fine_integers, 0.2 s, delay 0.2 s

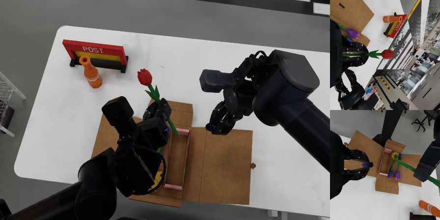R 418 -89 142, -31 27 -91, 94 22 -25, 19. L 430 74 228, 82 -12 -56, 21 -84 49, 10. Camera 141 28 926, 37 4 -93, 12 -99 0
41776,-8938,14186,-17313,-20968,-238,1940,43008,7443,22844,24208,6037,12261,1026

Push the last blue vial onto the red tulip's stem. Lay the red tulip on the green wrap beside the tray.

38934,-5726,14355,-18114,-18385,-65,0,42937,7322,22901,24161,6086,12267,0
